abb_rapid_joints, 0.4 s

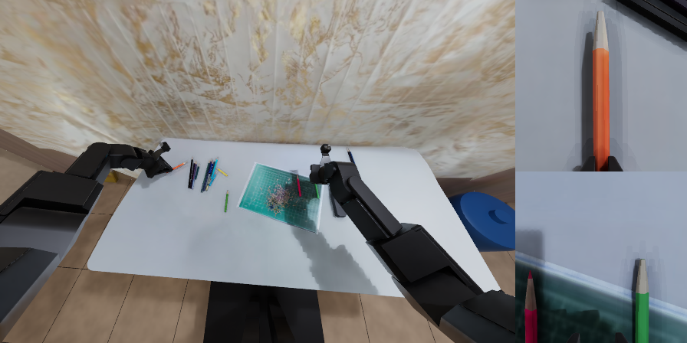R joints -8 22 27 -97 -30 -28 67, 510 -195 51, 39 13 -91, 0 -99 -14, 16. L joints 31 -40 -20 44 12 -65 -28, 561 414 23, 24 -34 -91, -79 -61 1, 6. Torso joints 41. Base. Camera 218 27 594, 50 0 -87, 0 -100 0
T_ROB_R: MoveAbsJ [-7.6,22.3,26.9,-97.4,-30.3,-27.8,67.1], vmax, fine, tool0;
T_ROB_R: g_MoveTo 16.2;
T_ROB_L: MoveAbsJ [30.7,-40.4,-20.2,44.0,11.7,-65.0,-27.5], vmax, fine, tool0;
T_ROB_L: g_MoveTo 6.0;
Set_torso [40.6];
Set_base [0.0,0.0,0.0];

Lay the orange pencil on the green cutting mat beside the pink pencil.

T_ROB_R: MoveAbsJ [-7.6,19.3,20.0,-97.0,-44.9,-21.6,63.6], vmax, fine, tool0;
T_ROB_R: g_MoveTo 35.8;
T_ROB_L: MoveAbsJ [27.6,-39.0,-13.0,49.2,39.1,-64.2,-53.9], vmax, fine, tool0;
T_ROB_L: g_MoveTo 0.0;
